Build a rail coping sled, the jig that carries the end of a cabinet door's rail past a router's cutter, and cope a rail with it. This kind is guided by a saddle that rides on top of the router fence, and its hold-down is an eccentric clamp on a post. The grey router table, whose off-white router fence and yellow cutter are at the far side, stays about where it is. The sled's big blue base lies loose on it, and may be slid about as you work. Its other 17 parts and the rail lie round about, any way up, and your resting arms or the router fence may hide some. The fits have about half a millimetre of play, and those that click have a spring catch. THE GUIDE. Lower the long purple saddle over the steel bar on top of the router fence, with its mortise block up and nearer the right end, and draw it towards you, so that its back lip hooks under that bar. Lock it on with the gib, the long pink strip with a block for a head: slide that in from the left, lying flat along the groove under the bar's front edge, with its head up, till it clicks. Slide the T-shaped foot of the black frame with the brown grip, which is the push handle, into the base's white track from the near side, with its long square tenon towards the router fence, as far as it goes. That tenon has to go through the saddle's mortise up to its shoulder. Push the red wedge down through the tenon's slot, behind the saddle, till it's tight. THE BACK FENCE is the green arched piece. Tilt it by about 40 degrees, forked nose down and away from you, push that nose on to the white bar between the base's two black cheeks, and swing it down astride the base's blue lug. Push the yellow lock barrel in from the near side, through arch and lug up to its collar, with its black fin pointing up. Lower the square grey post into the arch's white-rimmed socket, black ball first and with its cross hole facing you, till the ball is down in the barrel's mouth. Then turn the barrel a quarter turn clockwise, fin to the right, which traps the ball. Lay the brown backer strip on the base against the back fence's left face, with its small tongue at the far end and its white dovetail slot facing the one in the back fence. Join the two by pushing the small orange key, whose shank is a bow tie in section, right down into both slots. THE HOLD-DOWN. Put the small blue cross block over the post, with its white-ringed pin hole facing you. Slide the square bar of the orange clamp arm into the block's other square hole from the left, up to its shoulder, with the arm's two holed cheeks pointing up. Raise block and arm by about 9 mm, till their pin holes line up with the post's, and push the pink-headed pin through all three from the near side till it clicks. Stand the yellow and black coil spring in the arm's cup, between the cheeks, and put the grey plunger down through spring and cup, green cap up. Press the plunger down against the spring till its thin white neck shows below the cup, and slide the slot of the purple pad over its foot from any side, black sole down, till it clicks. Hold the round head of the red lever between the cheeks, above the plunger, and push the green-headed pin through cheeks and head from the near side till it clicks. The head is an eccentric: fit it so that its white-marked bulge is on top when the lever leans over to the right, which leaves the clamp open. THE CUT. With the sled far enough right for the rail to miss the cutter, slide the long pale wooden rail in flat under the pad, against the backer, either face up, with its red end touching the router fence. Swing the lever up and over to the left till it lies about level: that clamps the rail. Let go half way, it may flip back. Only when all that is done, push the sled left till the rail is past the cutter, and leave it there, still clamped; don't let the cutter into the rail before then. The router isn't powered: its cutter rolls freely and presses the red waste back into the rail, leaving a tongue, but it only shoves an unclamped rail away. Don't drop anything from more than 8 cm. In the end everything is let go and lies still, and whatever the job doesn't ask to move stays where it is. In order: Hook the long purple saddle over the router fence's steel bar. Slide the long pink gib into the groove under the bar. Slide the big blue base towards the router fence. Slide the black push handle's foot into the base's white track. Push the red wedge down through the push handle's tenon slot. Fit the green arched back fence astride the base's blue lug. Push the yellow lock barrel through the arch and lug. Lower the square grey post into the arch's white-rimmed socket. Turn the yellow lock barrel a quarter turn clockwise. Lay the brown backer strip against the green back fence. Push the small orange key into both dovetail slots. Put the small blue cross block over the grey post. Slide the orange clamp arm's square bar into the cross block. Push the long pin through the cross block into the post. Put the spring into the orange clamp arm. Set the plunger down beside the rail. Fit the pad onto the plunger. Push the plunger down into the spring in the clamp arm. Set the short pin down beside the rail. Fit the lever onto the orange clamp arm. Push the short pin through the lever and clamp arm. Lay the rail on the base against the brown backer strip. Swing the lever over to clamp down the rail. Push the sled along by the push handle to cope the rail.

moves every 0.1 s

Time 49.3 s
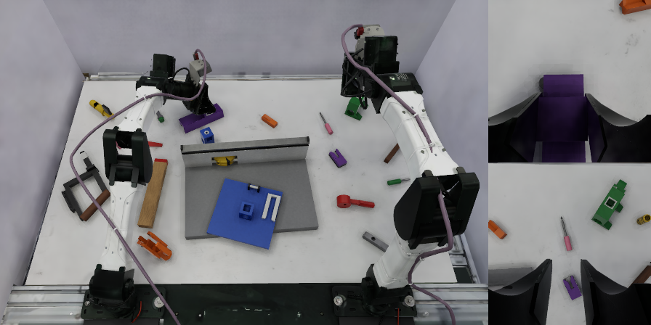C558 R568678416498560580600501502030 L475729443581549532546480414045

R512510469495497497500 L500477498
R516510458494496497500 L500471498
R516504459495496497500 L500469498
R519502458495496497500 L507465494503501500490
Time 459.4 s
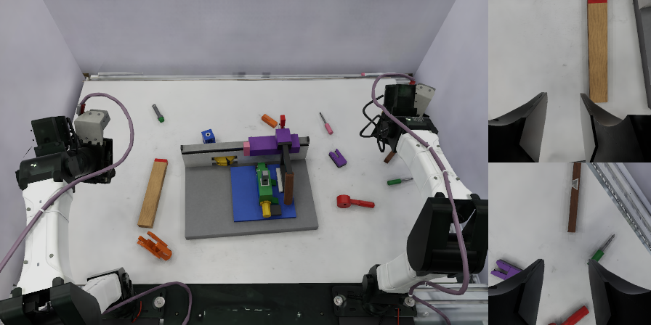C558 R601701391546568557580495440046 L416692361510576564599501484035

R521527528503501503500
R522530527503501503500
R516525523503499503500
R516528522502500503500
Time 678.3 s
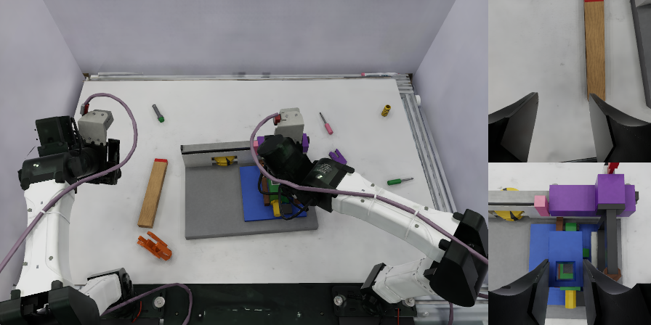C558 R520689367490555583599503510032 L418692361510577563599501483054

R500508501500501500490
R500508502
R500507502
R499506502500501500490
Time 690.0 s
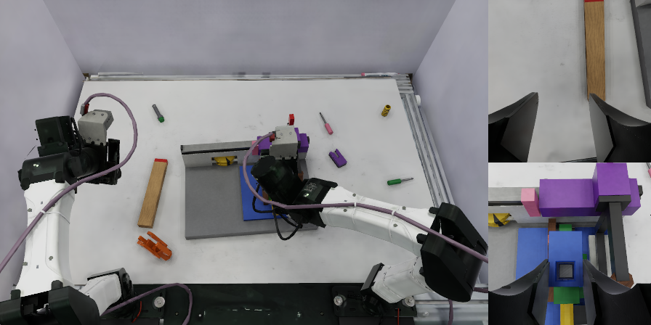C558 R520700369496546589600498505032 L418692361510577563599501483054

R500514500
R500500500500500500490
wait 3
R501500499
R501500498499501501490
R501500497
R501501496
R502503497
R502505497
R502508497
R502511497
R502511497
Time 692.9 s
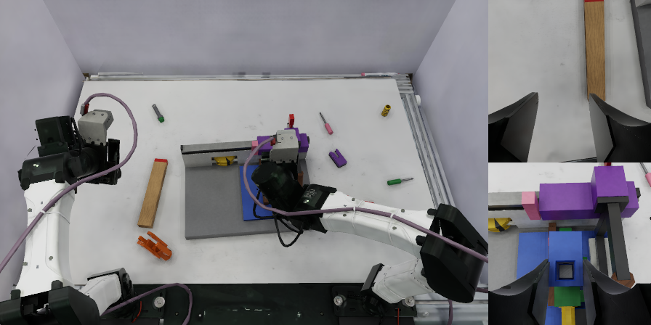C558 R520700368497541591600499504032 L418692361510577563599501483054

R500500499495499499490
R499500499494499498490
R498500499494499499490
R498501500494499499490
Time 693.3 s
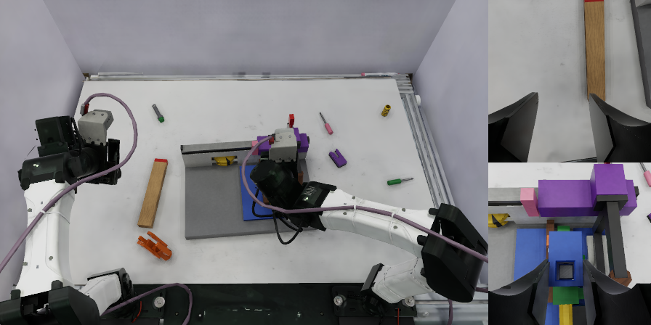C558 R520700368497543590600496505032 L418692361510577563599501483054

R498501500495499500490
R498501500496499501490
R498501500496499501490
R498501500497500501490
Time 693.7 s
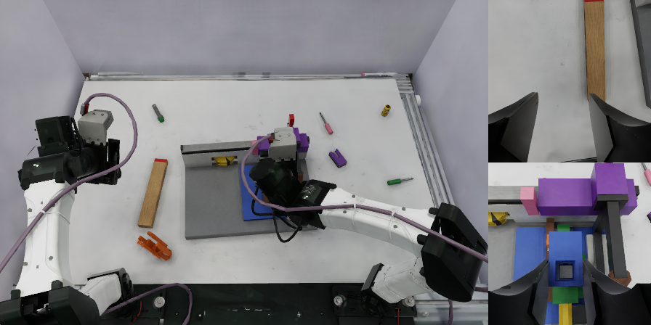C558 R520700368497545589600496505032 L418692361510577563599501483054

R498501500497500501490
R498501500497500501490
R498501500497500501490
R498501500497500501490
R498501500497500501490
R498501500497500501490
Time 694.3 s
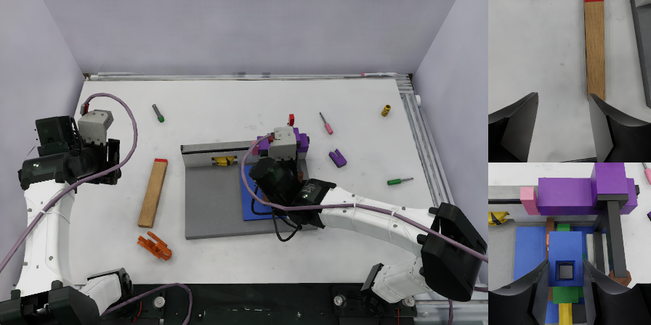C558 R520700368498546589600496505032 L418692361510577563599501483054

R498501500
hold
R498501500
R498501500
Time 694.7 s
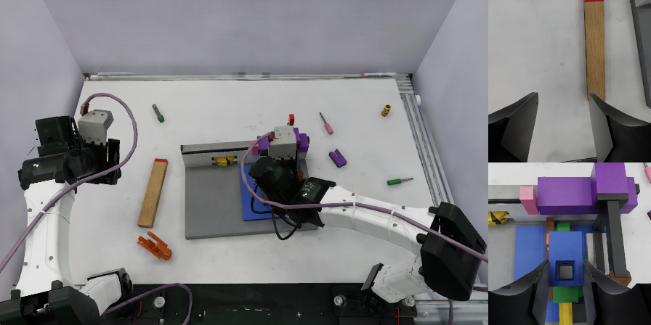C558 R520700368498547588600496505032 L418692361510577563599501483054

R498501500
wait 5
R499501498
R499501497499499501490
R499504497
R500506497
R500508497
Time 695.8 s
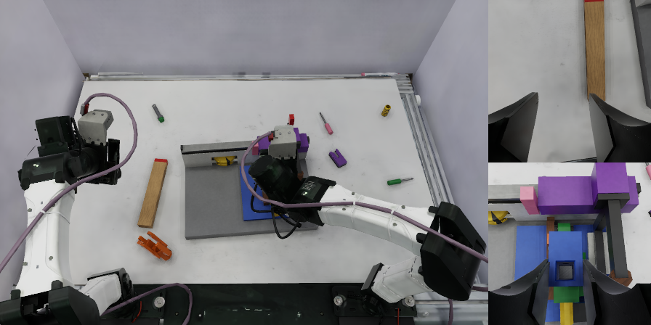C558 R520700368498548588600497505032 L418692361510577563599501483054

R500511497
R500513497
R500516497
R501518497
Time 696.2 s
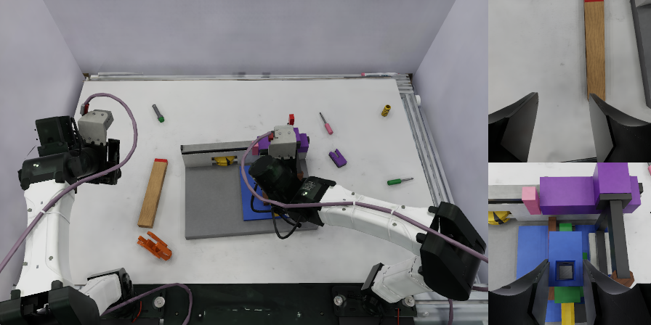C558 R519700368497547588600498505032 L418692361510577563599501483054

R501521497
R502522497
R500500500500500500490
R500500500
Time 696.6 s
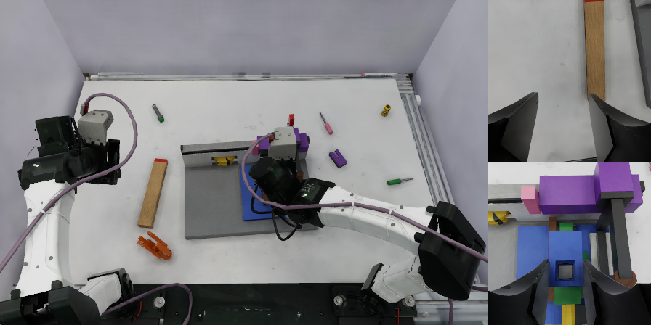C558 R519701368497547588600498505032 L418692361510577563599501483054

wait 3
R499501500
R499502500501500499490
R499504500
R499507500
R500509500
R500511500
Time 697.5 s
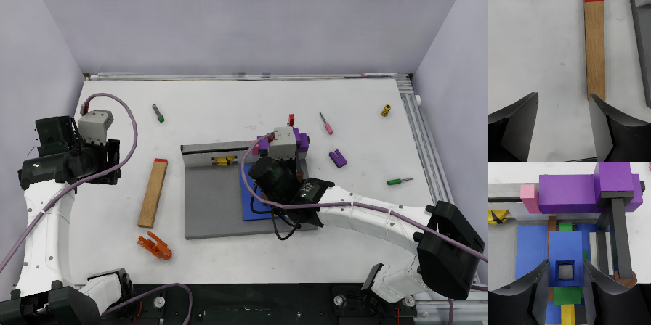C558 R519701368497547588600498505032 L418692361510577563599501483054

R501513500
R501515500
R501517500
R501519499
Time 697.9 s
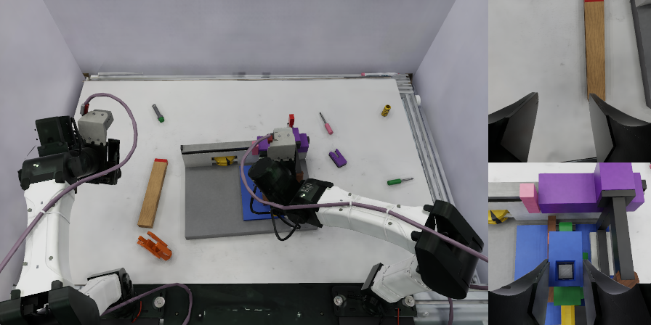C558 R519703369497547588600497504032 L418692361510577563599501483054

R501519499
R501519499
R501520499
R501521499
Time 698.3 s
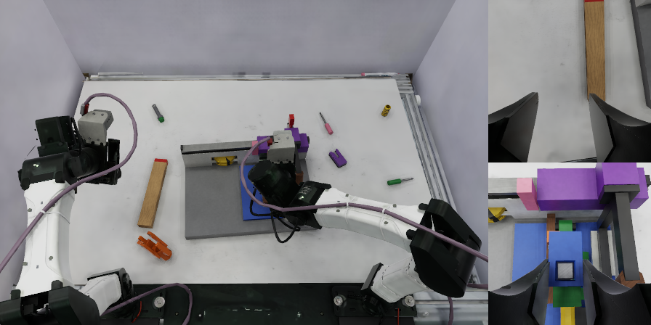C558 R519705369497547588600497504032 L418692361510577563599501483054

R500500500
R500500500
hold
R499498500
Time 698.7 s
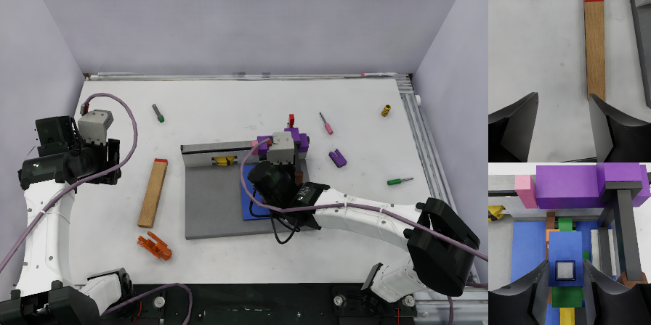C558 R519706369498547588600497504032 L418692361510577563599501483054

R499498500500500500518 L504502498498498498500
R499498500500500500519 L508505496496496496500
R499498499500500500518 L514509491493492493500
L518514486490489490500
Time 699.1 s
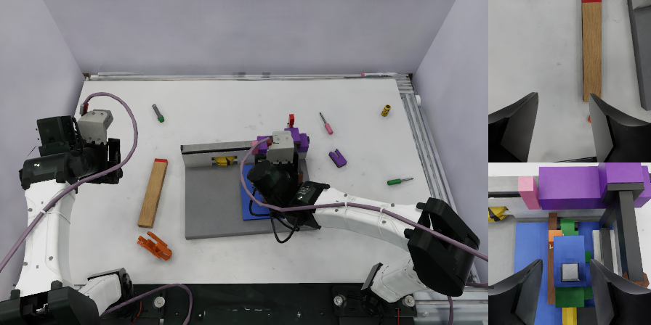C558 R519706369497547588600498505049 L418692361510577563599499486054

R501493494 L523519481486485488520
R502485490 L524522476483482487520
R502478485 L525524473481480487515
R503472482 L524524471480478488500
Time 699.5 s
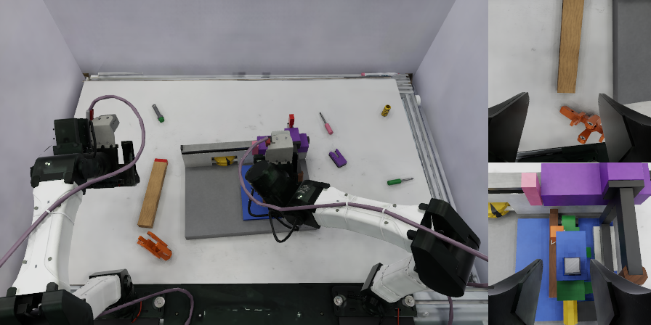C558 R518704366496549587600498506049 L427696356512583555599485500073

R508470484 L523524470480476489500
R514471489502503498500 L521523469480475491500
R528474497498503495500 L519522468480475492500
R538475503495503492500 L517521468480474494500
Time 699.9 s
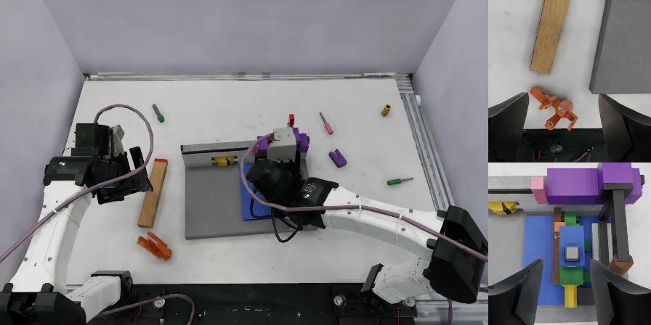C558 R519696364496550586600498506049 L434701350512589544595477521074

R547476506491502491500 L514519469482475496500
R553478507489500490500 L511517471483477498500
R551483503488497489500 L508516473484478499500
R549488498487495489500 L505515474486479500500
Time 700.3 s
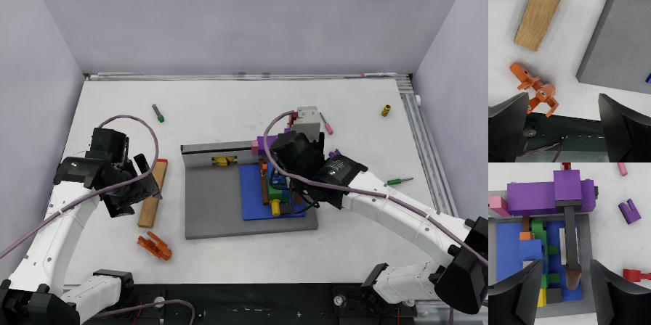C558 R533689368503558581600495501049 L440704344509593535588476541074

R548490496486493490500 L504515474486480501500
R548490495486493492500 L503516474486481502500
R535492494490493494500 L501512478489485503500
R533494492491492495500 L500512478489485504500
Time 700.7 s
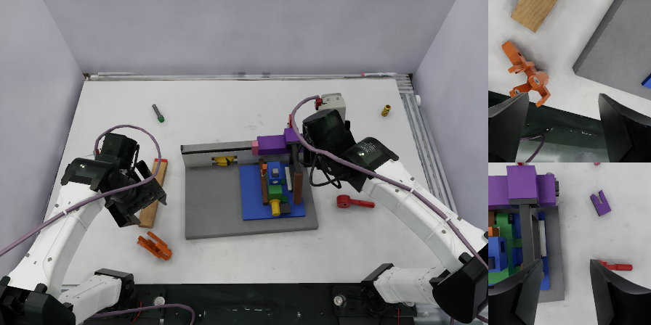C558 R547686369505567574600490502049 L442706340506596528581479555074

R534495492491491496500 L499512477489484505500
R540494493491491497500 L499513476489483505500
R547493494492492498500 L498514474488482506500
R544495492493490500500 L497514474488481507500
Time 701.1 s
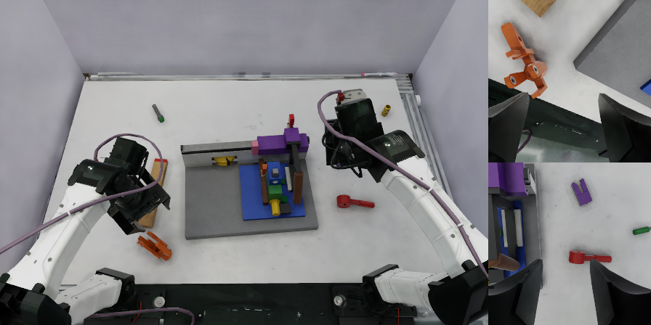C558 R561685369504574567599491504049 L445708336502597522573483566074

R532497491494489500500 L495512476490483507500
R530499491496489501500 L493512476490482508500
R529500491497488501500 L492513476490482509500
R531502490498488502500 L491512475491482510500
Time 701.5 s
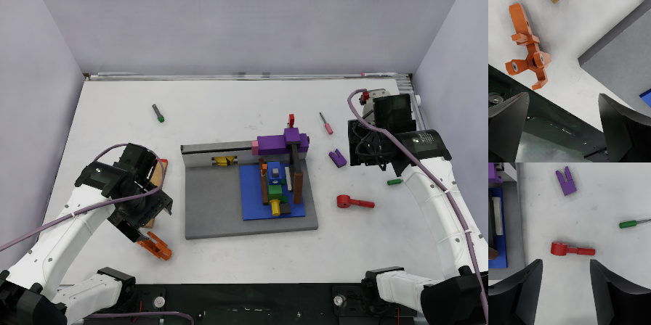C558 R573685367500578563600494507049 L446710332498599517563489577074

R533504490499490502500 L491512475491482510500
R525508490500489502500 L489511477492483511500
R519511490500488502500 L487510478493484511500
R510513491500489502500 L487508482494488510500
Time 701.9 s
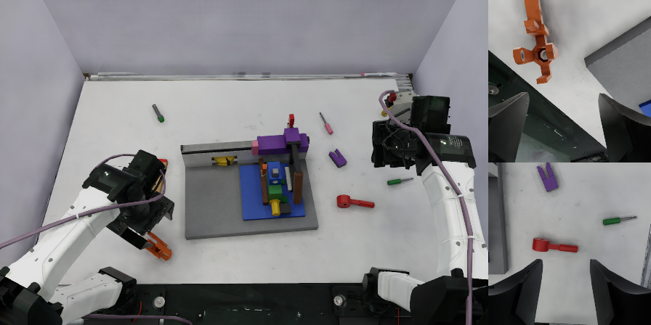C558 R584685366496578563600497509049 L447712329492599513553493585074

R507513492500490501500 L486508483494489510500
R505513493501491501500 L486507484495491509500
R506512493501492501500 L486508483495493509500
R506511494501493501500 L486510485495495509500
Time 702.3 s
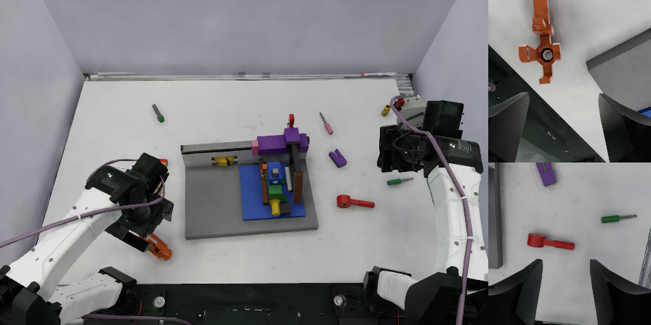C558 R587687364492578562599500513049 L446713328489599511546495589074

R504510496502494500500 L486512486495497508500
R503511496502494500500 L487513488496498507500
R501511497502495500500 L488511489496499507500
R502509498502495500500 L489510491497499506500
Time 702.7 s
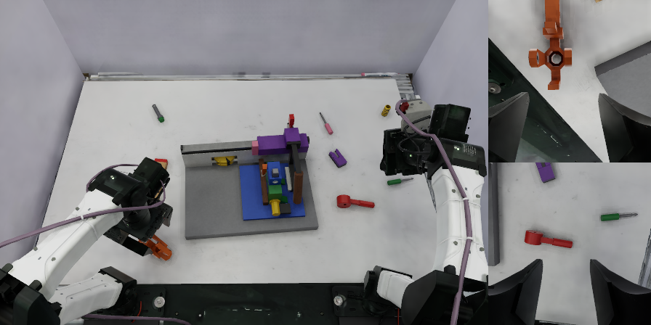C558 R589689363490578562599502514049 L445715326487599508545499589074

R503508499503495499500 L490509493498499506500
R502508499503495499500 L489509493498499506500
R500508499502496499500 L490507493498500506500
R498506500502496499500 L490505494498500506500
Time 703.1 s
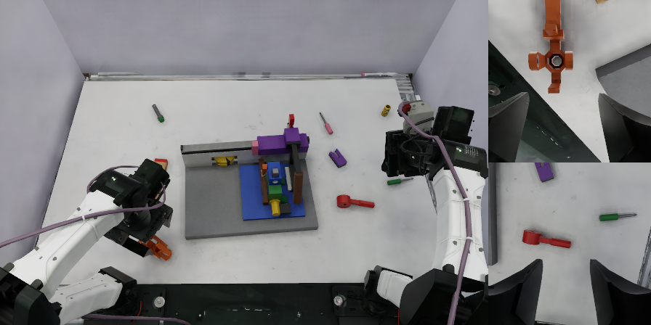C558 R590689363489578562599502515049 L445716326487599508545499589074

R498505500502496499500 L490504493498500506500
R498505500502496499500 L490504493498500506500
R498505500502496499500 L490504493498500506500
R498505500502496499500 L490504493498500506500
R499505500502496499500 L490504493498500506500
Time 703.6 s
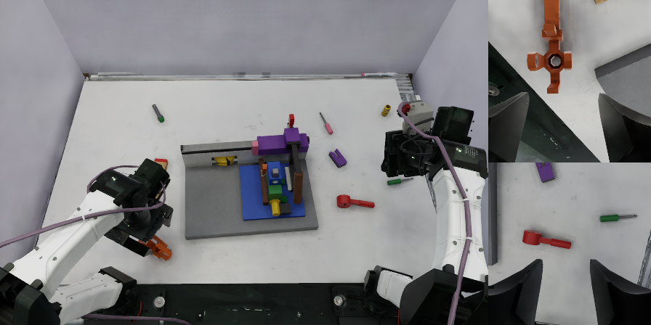C558 R589690363488577562599502516049 L445716326487599508545499589074

R499505500502497499500 L490504492498500506500
R499504500502498499500 L491503493498499505500
R499504500 L493502494498499504500
R499504500 L495501495498500503500
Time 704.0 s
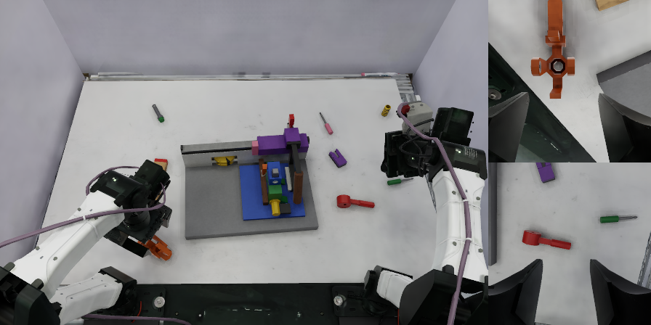C558 R589690363488577563599502517049 L444717326484598508544499590074

R499504500 L495501495498500502500
R499504499 L495501495
R499504499 L496501495
R499504499 L496501494498501502500
R499504499 L496501494498501502500
R499504499 L496501494498501502500
R499504499 L496501494498501502500
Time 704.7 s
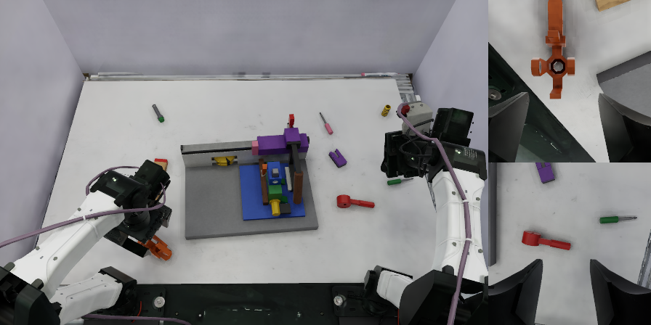C558 R589690363488577563599501517049 L444717326484598508544499590074

R499503499 L496501495498501502500
L496501495
L496501495
L496501494
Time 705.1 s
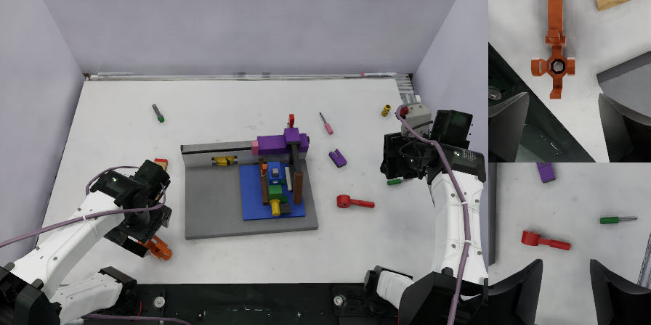C558 R589690363488576564598501518049 L444717326484598508544499590074

L496501494
L496501494
L496501495
L496501495
L496501495
L497500495
L497500495
L497500496
L496500496
L496500496
L496500496
L497500496
L497500496
L497500495
L496500496
L496500496
L496500496
L497500495
L497500495
L497500496
L497500496
L497500496
L497500496
L497500496
L497500496
L497500496
L497500496
L498500496
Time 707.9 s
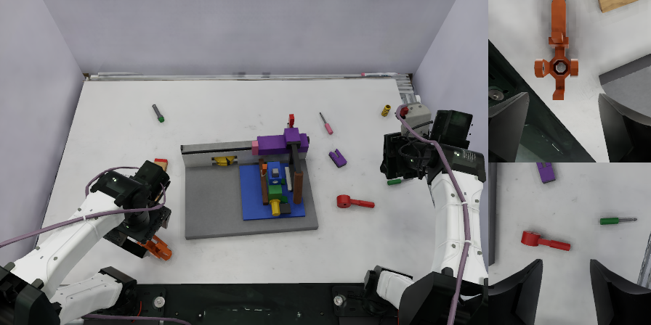C558 R589690363488576564598501518049 L443717325483598507544501590074

L498500497
hold
hold
hold
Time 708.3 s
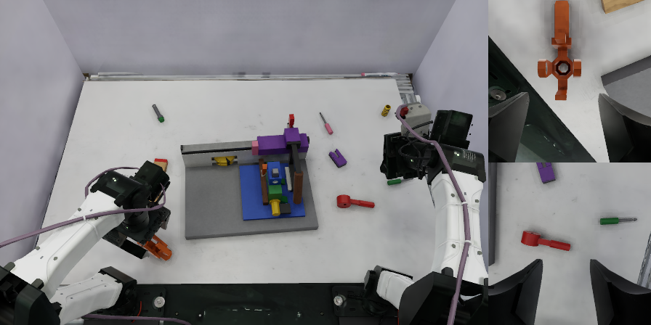C558 R589690363488576564598501518049 L443717325483598507544502590074

L499507499500500500488
L497514499501500501488
L497520500501500501491
L499520505
